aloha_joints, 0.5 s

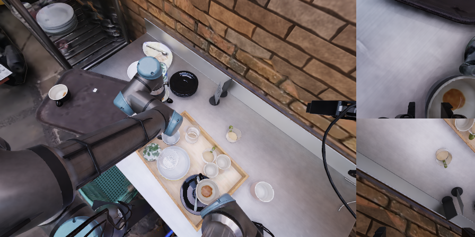R joints 45 -126 109 -95 -70 -41, 379 -323 423, 49 -1 -87, 0 100 -1, 87. L joints 62 -73 117 -140 -85 55, 546 141 50, 15 2 -99, 98 12 15, 34. Camera 165 3 766, 39 5 -92, 13 -99 0
[1.078, -1.280, 2.040, -2.450, -1.488, 0.961, 0.38, 0.790, -2.199, 1.911, -1.661, -1.223, -0.714, 1.00]

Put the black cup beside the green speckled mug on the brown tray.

[1.074, -1.309, 2.020, -2.397, -1.488, 0.958, 0.00, 0.790, -2.199, 1.911, -1.661, -1.223, -0.714, 1.00]
